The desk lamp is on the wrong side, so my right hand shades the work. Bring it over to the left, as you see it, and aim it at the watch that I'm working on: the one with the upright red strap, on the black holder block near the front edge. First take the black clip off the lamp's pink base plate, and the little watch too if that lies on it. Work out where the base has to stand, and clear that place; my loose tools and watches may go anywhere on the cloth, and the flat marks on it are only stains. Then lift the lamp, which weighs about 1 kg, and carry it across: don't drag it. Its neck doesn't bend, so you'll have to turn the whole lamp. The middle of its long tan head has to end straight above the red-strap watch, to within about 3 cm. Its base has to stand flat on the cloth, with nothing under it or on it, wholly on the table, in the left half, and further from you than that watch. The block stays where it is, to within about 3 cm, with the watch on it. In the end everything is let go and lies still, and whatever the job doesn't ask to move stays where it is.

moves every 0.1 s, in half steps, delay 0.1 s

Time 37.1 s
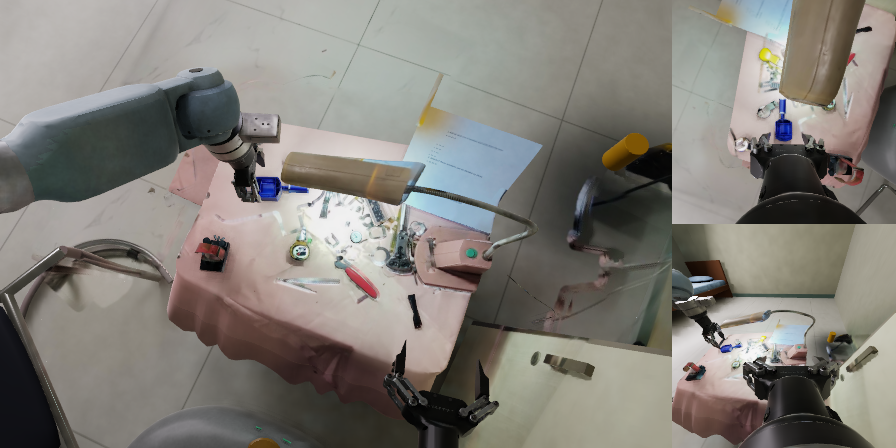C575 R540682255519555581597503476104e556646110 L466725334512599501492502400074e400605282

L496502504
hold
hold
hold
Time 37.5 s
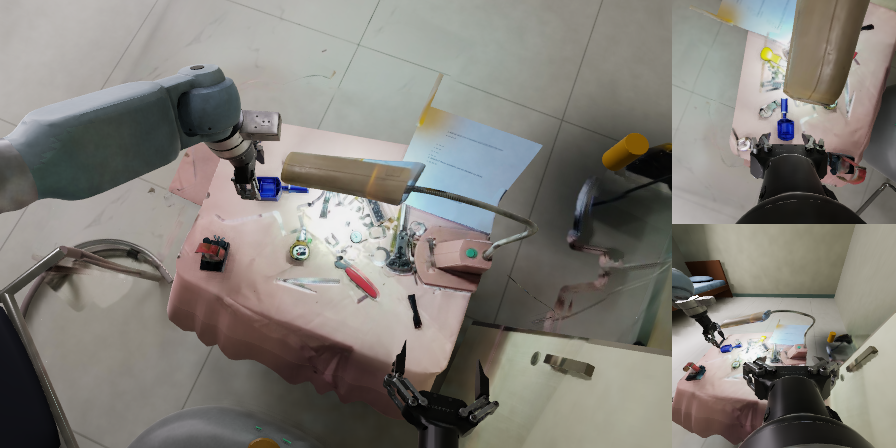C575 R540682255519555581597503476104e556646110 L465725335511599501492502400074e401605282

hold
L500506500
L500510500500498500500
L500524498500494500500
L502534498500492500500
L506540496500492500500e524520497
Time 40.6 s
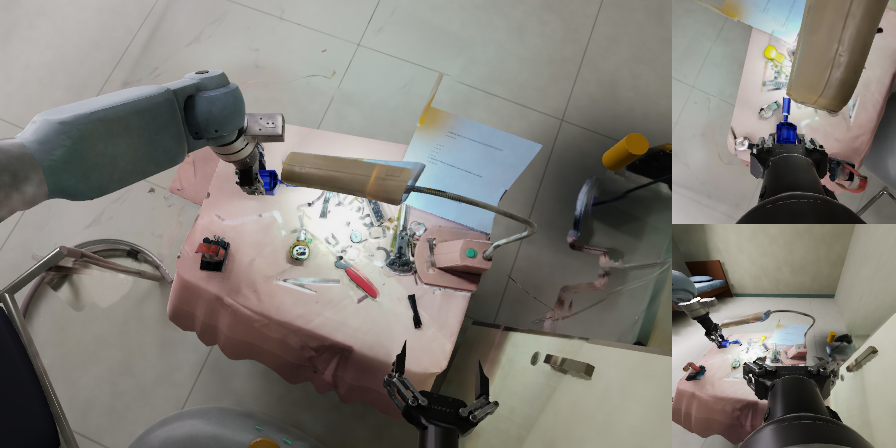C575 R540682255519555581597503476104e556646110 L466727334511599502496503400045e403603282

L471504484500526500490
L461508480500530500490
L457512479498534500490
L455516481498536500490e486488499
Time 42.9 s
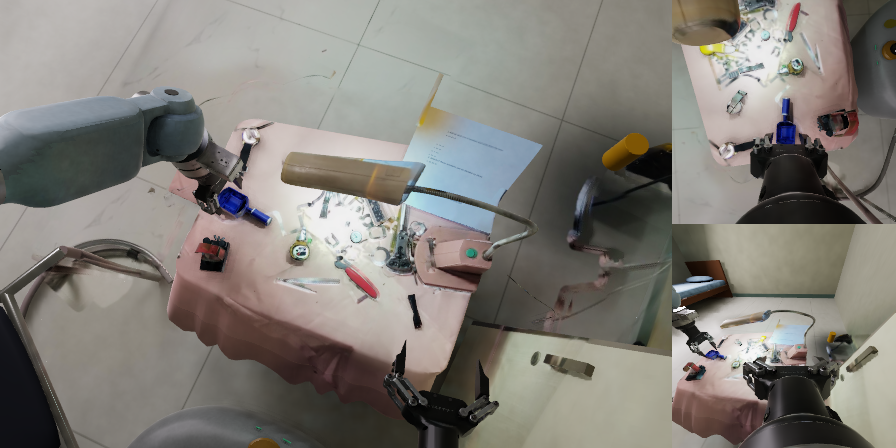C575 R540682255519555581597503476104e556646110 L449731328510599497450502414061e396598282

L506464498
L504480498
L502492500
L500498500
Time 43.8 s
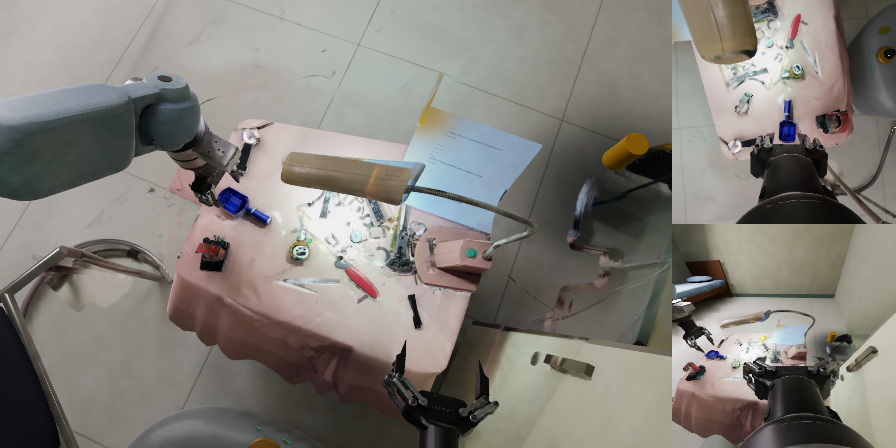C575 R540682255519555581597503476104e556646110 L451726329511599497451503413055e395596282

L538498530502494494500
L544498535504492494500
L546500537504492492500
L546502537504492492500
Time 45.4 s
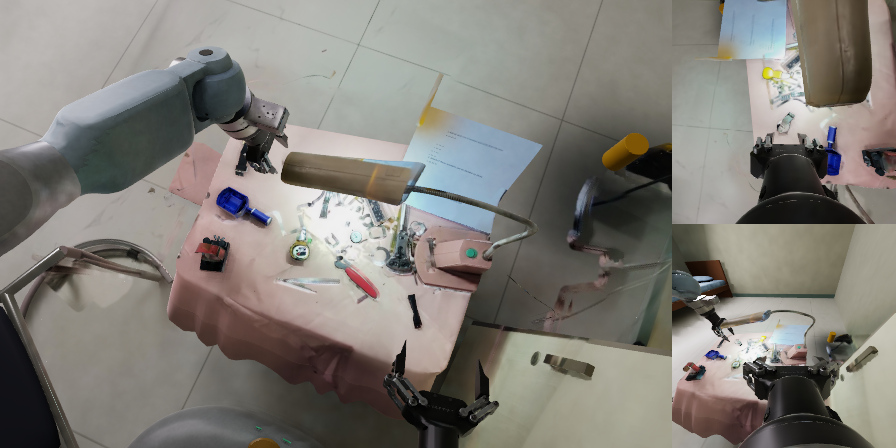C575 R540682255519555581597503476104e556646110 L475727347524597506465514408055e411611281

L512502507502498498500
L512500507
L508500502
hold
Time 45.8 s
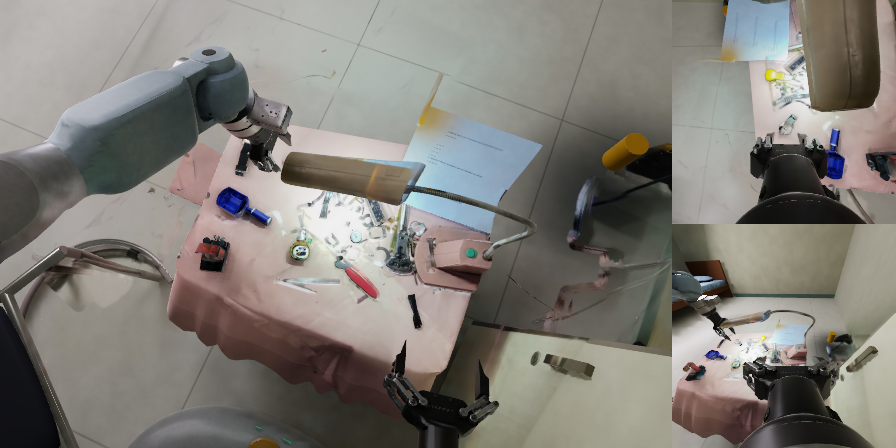C575 R540682255519555581597503476104e556646110 L477727348524597507465516407055e412611281

hold
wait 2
L502506498
L504512500
L508526500
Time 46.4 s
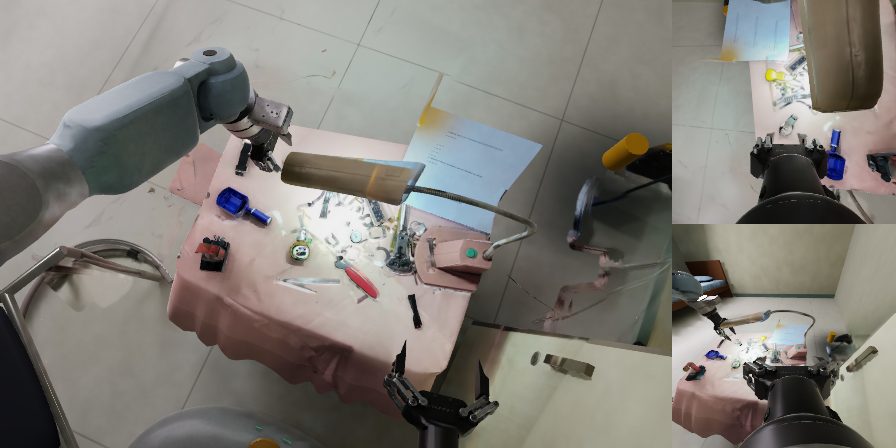C575 R540682255519555581597503476104e556646110 L477728348524597507466515407055e414613280

L510534501
L508538498
L506534502
L502524504
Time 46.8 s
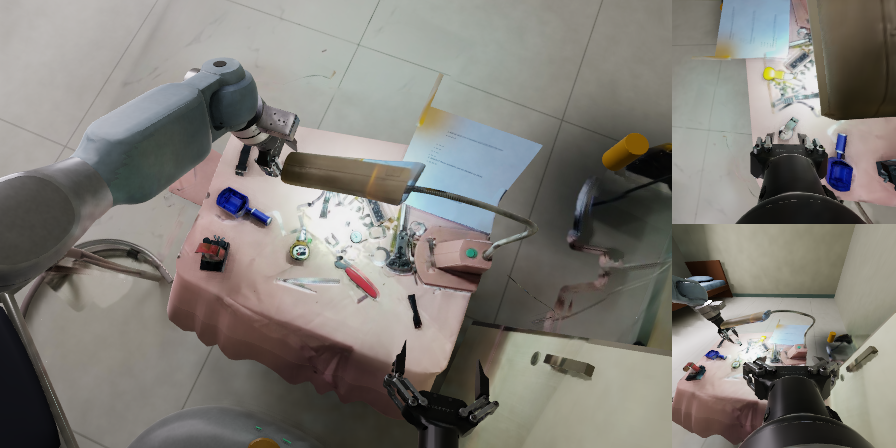C575 R540682255519555581597503476104e556646110 L479735348525597507465515407055e418618278

L500514504
L498504502500500500467
L498502502500500500467
L500502500500500500476
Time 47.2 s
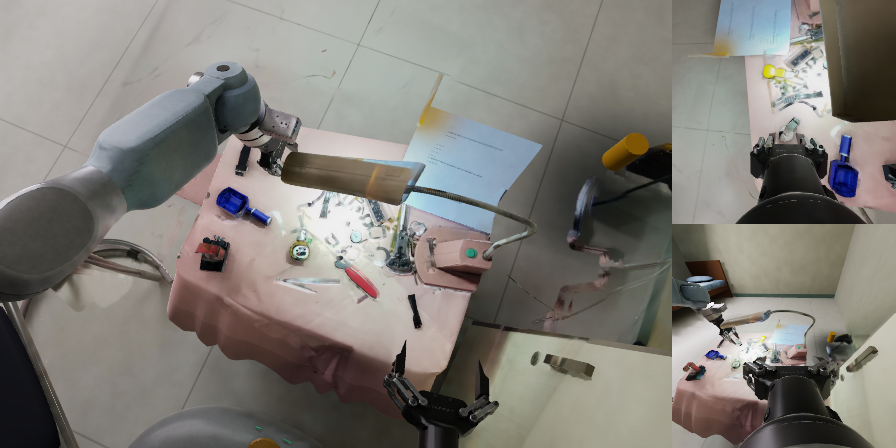C575 R540682255519555581597503476104e556646110 L480736348525597507466516407036e420621277

L498502500500500500487
L498502498500500500487
L498500498500500500487
L500490498
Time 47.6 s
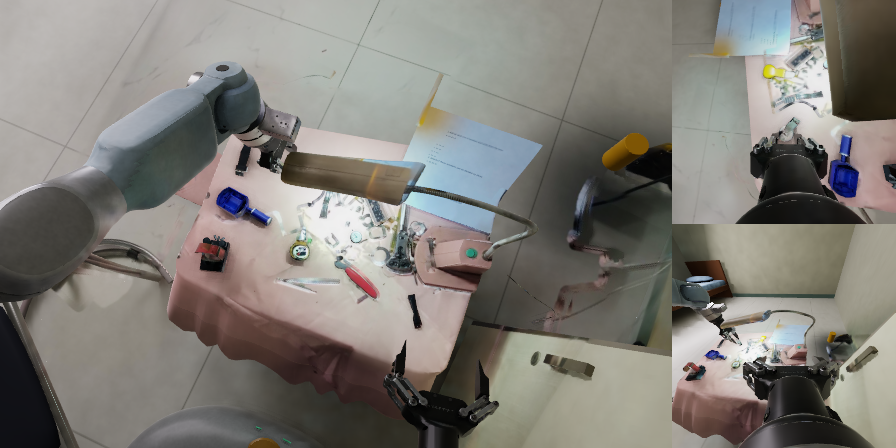C575 R540682255519555581597503476104e556646110 L480736348525597507466516407036e420621277

L498480498
L498464500
L496452504
L498456502e467474510
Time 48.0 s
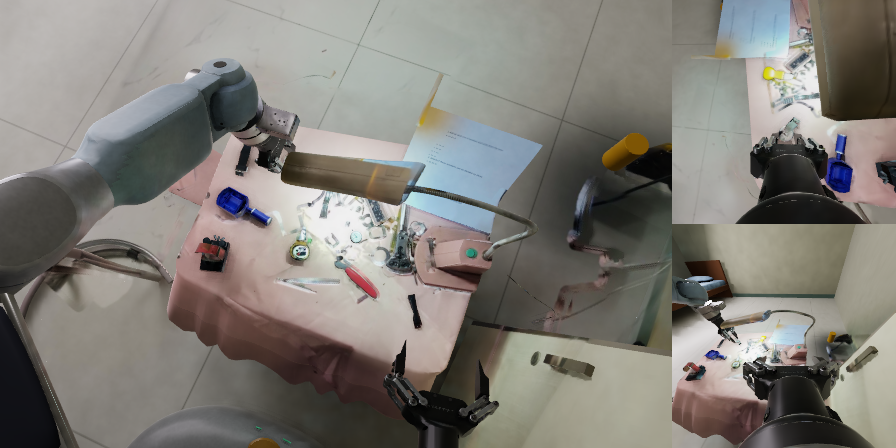C575 R540682255519555581597503476104e556646110 L479731348525597507466515407036e416617279

L500466500e472484506
L506480494
L504490498
L502496502
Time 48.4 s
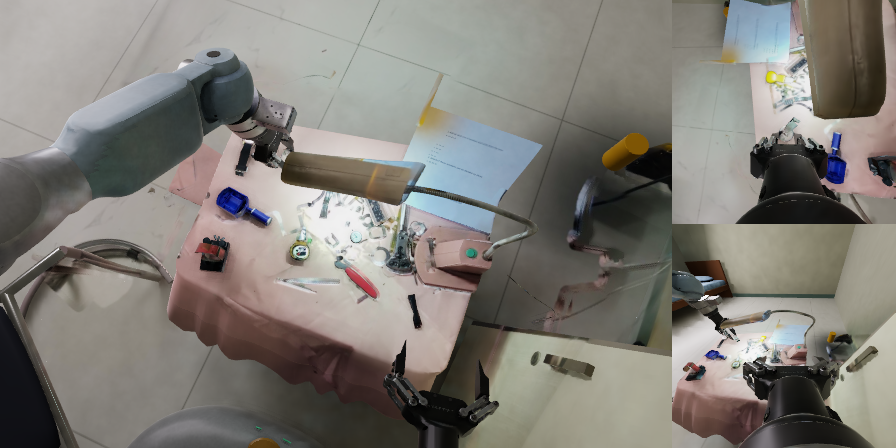C575 R540682255519555581597503476104e556646110 L479727348525597507466515407036e412614280

L500496502
L500496502
hold
L500496502
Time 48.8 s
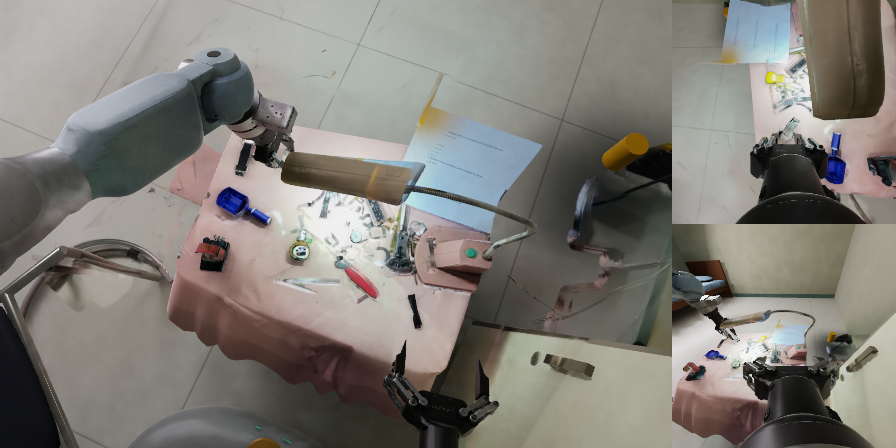C575 R540682255519555581597503476104e556646110 L479727347525597507466515407036e412614280

L500496502
L500496504
L498496504
L498496504
L500496502
L500496502
L500496504
L500498504
L500498504
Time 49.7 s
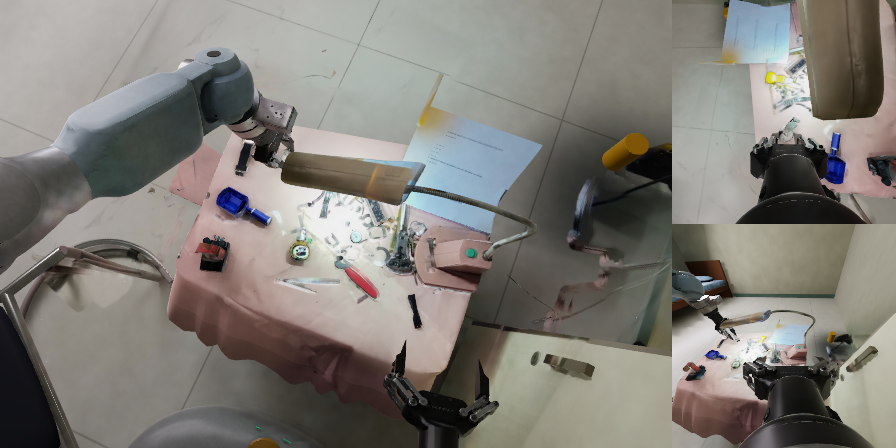C575 R540682255519555581597503476104e556646110 L478727348525597507466515407036e412614280

hold
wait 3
L494498496
L489498491500496500490
L477496483500492500490
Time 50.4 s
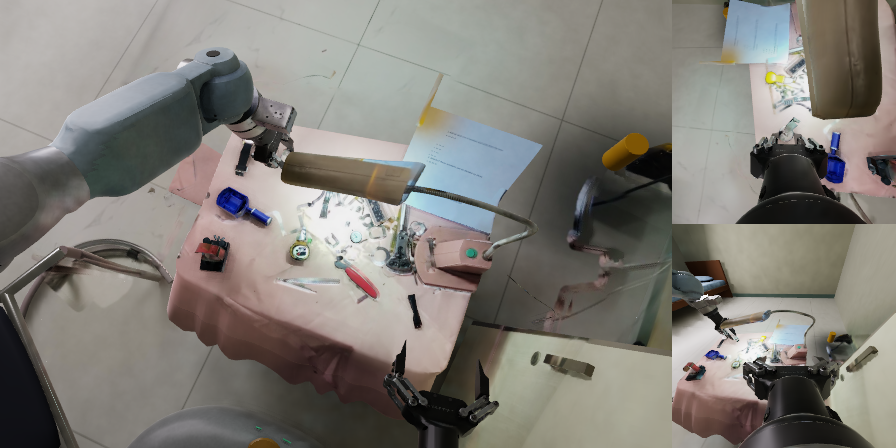C575 R540682255519555581597503476104e556646110 L477727347524597507467516407036e409612281

L470494472500490500490
L470492458498490500490
L473492448498490498490
L479494443500490498490
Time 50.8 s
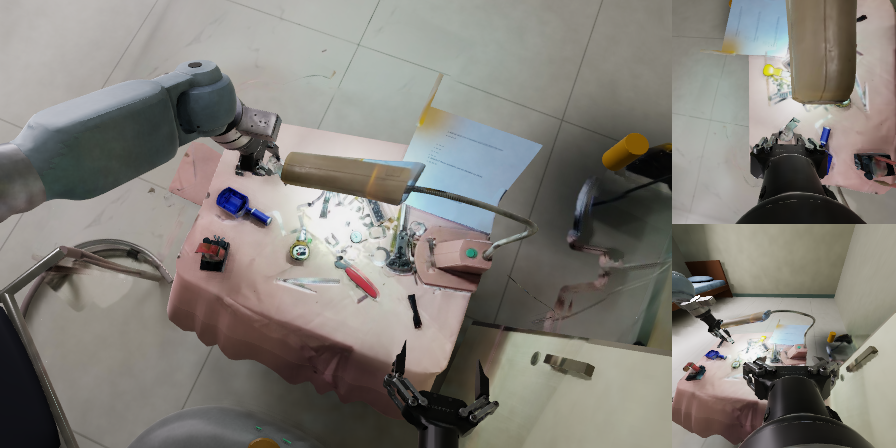C575 R540682255519555581597503476104e556646110 L471726341524597510475516404036e398608281

L482496439498490500490
L492494433498490500490
L498494436500488498490e448498491
L500496434498488498490e454500491
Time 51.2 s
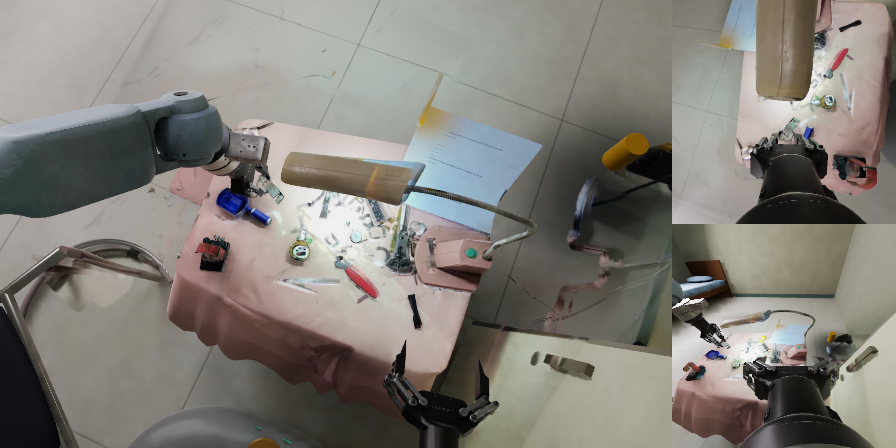C575 R540682255519555581597503476104e556646110 L467725331522597513484516403036e387606281

L502498430498490498490
L502502430498490500490
L502502430498488500490
L506502432498488500490
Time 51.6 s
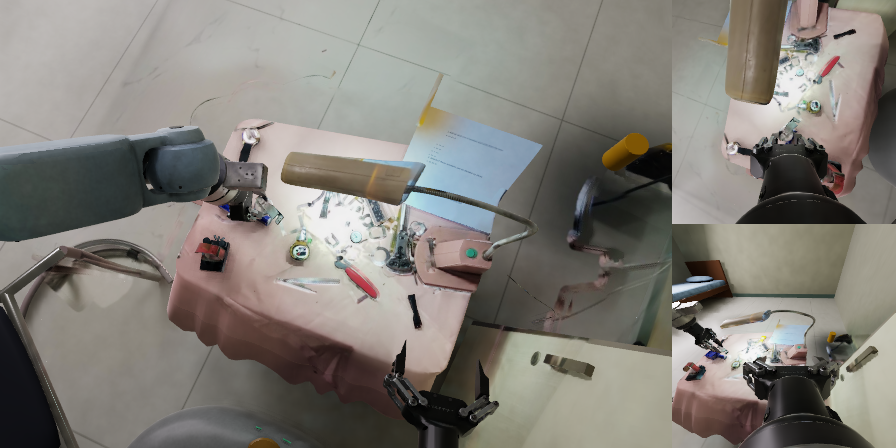C575 R540682255519555581597503476104e556646110 L467724319521597514493516402036e381605279

L506502432498490500490e510458505
L502502438502490502490
L502502440502490502490
L500506434500490502490
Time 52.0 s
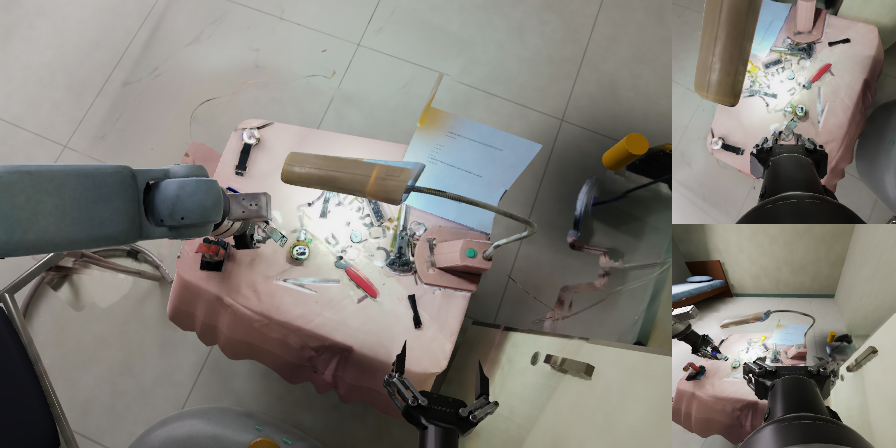C575 R540682255519555581597503476104e556646110 L469725307521597516503516401036e381601280

L500508438500490500490
L495516442500490500490
L493524444498488502490e512500503
L489534457498490502490e520498505
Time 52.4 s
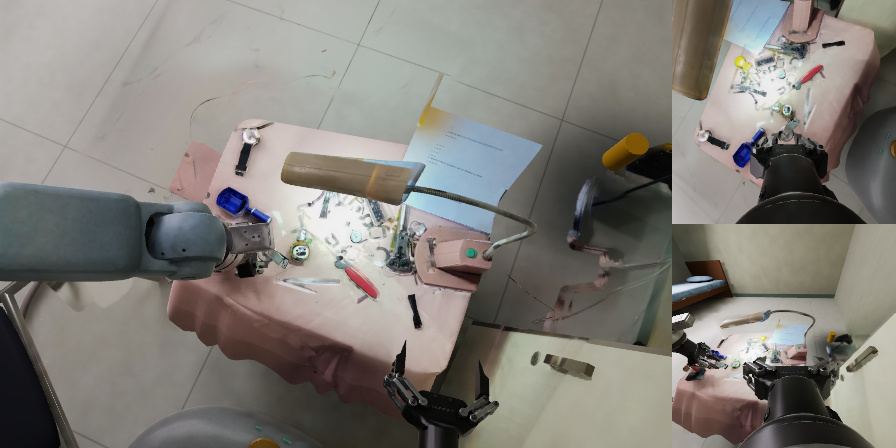C575 R540682255519555581597503476104e556646110 L468728296519597518513515402036e382600280

L487536475500494502490
L487536491500494500490
L490538493
L492528500e536484506
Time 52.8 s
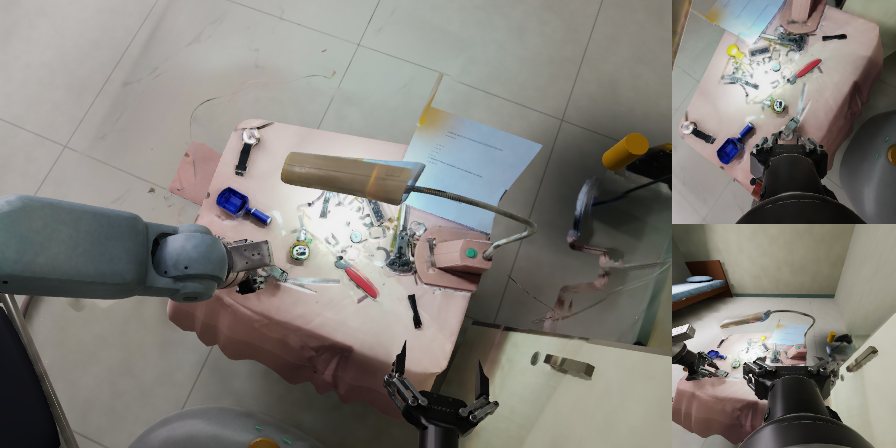C575 R540682255519555581597503476104e556646110 L467734293519596518516515403036e386601281

L494518500e544470509
L494504506502500504516
L494502506502498502516
L496500502500500500513
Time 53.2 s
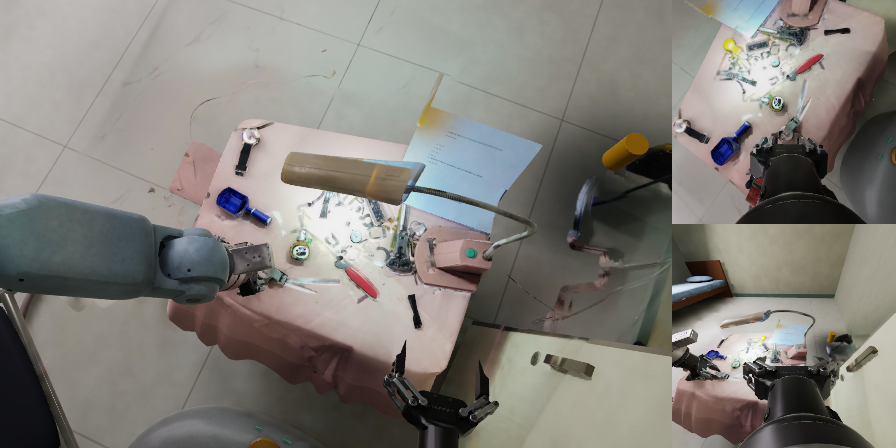C575 R540682255519555581597503476104e556646110 L467736293518597519517516403047e390599281

L496502500500500500505
L496502500
L496502500
L496502500
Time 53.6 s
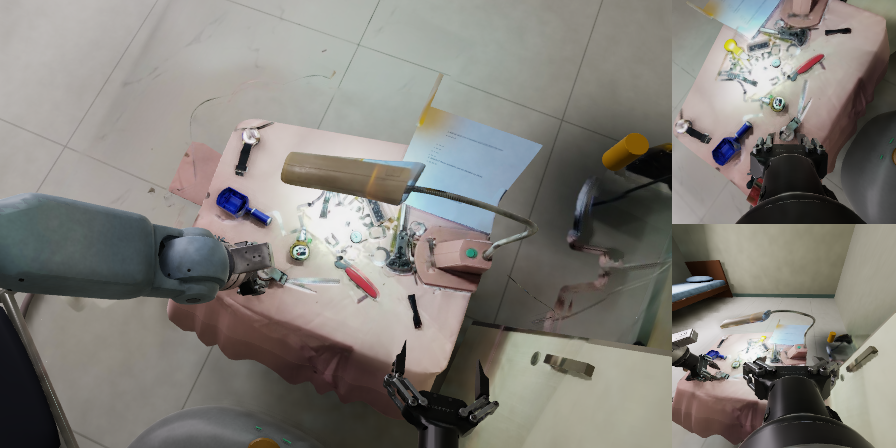C575 R540682255519555581597503476104e556646110 L467736293518597519517516403051e390599281

L496492500
L496482498
L496468498e512454501
L496460498e518442501
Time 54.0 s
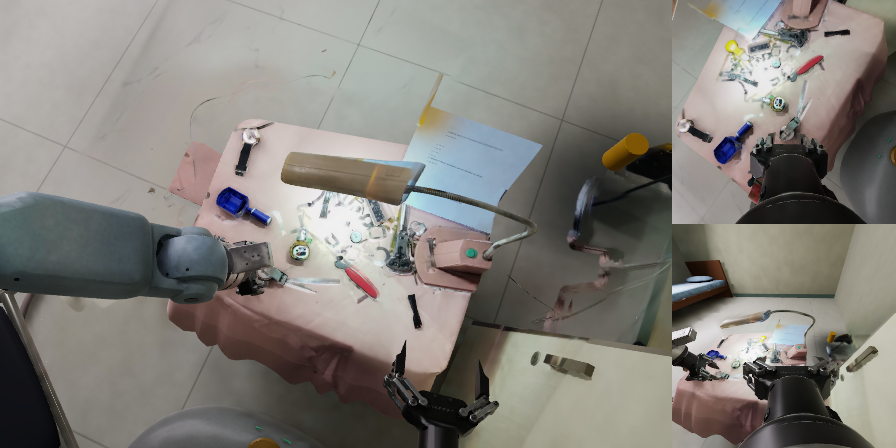C575 R540682255519555581597503476104e556646110 L467733293518597518518515403051e390596281

L496464502
L494474498
L494488496e512474499
L494496498e514480499
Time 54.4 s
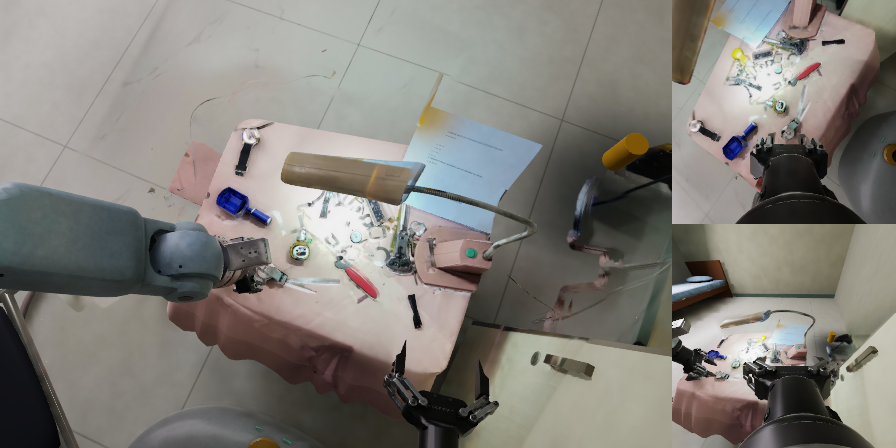C575 R540682255519555581597503476104e556646110 L467727293519596519517515403051e392589281

L494500500
L494502498
L496500496
hold
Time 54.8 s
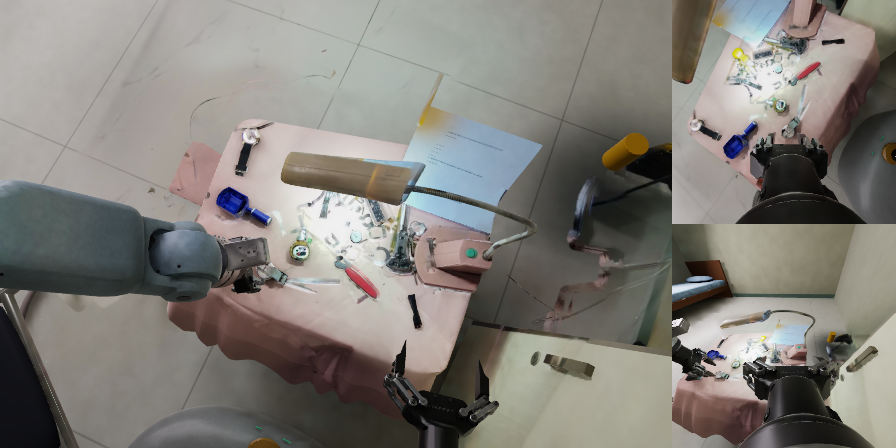C575 R540682255519555581597503476104e556646110 L466727293518597519517516403051e393587281

hold
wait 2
L504496500
L510492501500502498500
L524480501502506496500e526470498
